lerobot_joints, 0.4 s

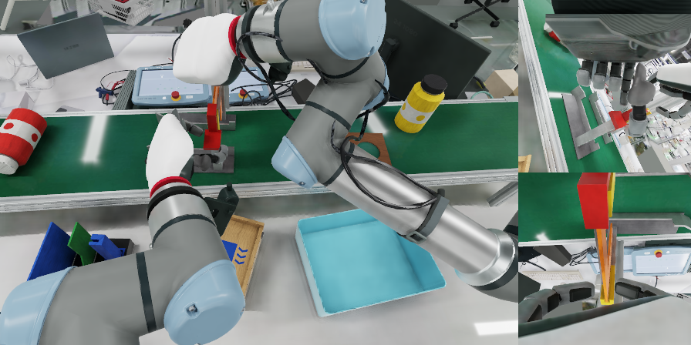R joints 54 -33 87 -42 -253 20, 702 69 410, 48 -11 -87, 8 99 -8, 19, tips -26 102 204, -24 139 208, -33 93 138, -54 91 136, -77 93 132. L joints -13 -138 -130 -36 331 156, 562 72 370, 63 -59 -51, 68 73 1, 50, tips 5 94 202, 7 164 203, 21 107 130, 41 110 127, 63 116 119. Camera 182 11 825, 56 -6 -83, -4 -100 5
{"right_j1.pos": 53.9, "right_j2.pos": -33.4, "right_j3.pos": 87.0, "right_j4.pos": -41.5, "right_j5.pos": -252.5, "right_j6.pos": 20.0, "right_grip.pos": 18, "right_thumb_x.pos": -26.0, "right_thumb_y.pos": 101.8, "right_thumb_z.pos": 204.5, "right_index_x.pos": -23.9, "right_index_y.pos": 138.7, "right_index_z.pos": 208.4, "right_middle_x.pos": -33.3, "right_middle_y.pos": 93.0, "right_middle_z.pos": 137.8, "right_ring_x.pos": -54.1, "right_ring_y.pos": 90.8, "right_ring_z.pos": 136.1, "right_little_x.pos": -76.9, "right_little_y.pos": 93.2, "right_little_z.pos": 131.9, "left_j1.pos": -13.0, "left_j2.pos": -138.5, "left_j3.pos": -129.6, "left_j4.pos": -35.9, "left_j5.pos": 330.7, "left_j6.pos": 156.3, "left_grip.pos": 47, "left_thumb_x.pos": 4.9, "left_thumb_y.pos": 94.0, "left_thumb_z.pos": 202.2, "left_index_x.pos": 6.5, "left_index_y.pos": 163.9, "left_index_z.pos": 202.8, "left_middle_x.pos": 20.7, "left_middle_y.pos": 106.6, "left_middle_z.pos": 130.4, "left_ring_x.pos": 41.3, "left_ring_y.pos": 109.5, "left_ring_z.pos": 126.7, "left_little_x.pos": 62.7, "left_little_y.pos": 115.6, "left_little_z.pos": 119.1}

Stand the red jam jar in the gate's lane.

{"right_j1.pos": 54.5, "right_j2.pos": -32.9, "right_j3.pos": 87.5, "right_j4.pos": -42.3, "right_j5.pos": -252.0, "right_j6.pos": 20.1, "right_grip.pos": 25, "right_thumb_x.pos": -25.9, "right_thumb_y.pos": 102.0, "right_thumb_z.pos": 204.4, "right_index_x.pos": -23.8, "right_index_y.pos": 138.5, "right_index_z.pos": 208.3, "right_middle_x.pos": -33.3, "right_middle_y.pos": 93.0, "right_middle_z.pos": 137.9, "right_ring_x.pos": -54.1, "right_ring_y.pos": 90.8, "right_ring_z.pos": 136.3, "right_little_x.pos": -76.9, "right_little_y.pos": 93.2, "right_little_z.pos": 131.8, "left_j1.pos": -12.9, "left_j2.pos": -138.8, "left_j3.pos": -129.9, "left_j4.pos": -35.4, "left_j5.pos": 330.8, "left_j6.pos": 155.9, "left_grip.pos": 96, "left_thumb_x.pos": 5.1, "left_thumb_y.pos": 71.6, "left_thumb_z.pos": 206.1, "left_index_x.pos": 4.4, "left_index_y.pos": 185.1, "left_index_z.pos": 204.4, "left_middle_x.pos": 20.7, "left_middle_y.pos": 106.6, "left_middle_z.pos": 130.2, "left_ring_x.pos": 41.2, "left_ring_y.pos": 109.5, "left_ring_z.pos": 126.6, "left_little_x.pos": 62.6, "left_little_y.pos": 115.6, "left_little_z.pos": 118.9}
